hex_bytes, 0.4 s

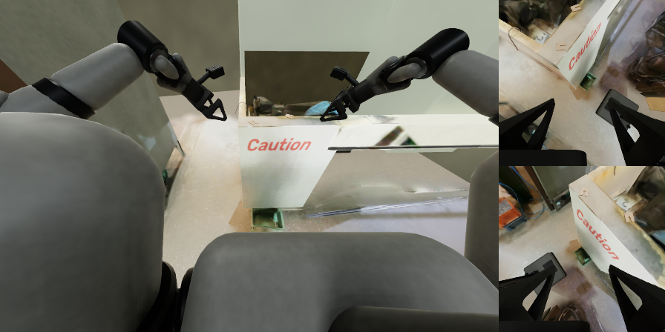R 287 235 491, -51 79 35, 57 0 82, 89. L -112 234 487, 51 78 36, 57 0 -82, 89. Base. Camera 388, 1 73 69, 100 -1 0

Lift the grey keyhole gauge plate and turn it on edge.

80080080080080080002A8008008008008008000208F57F5800
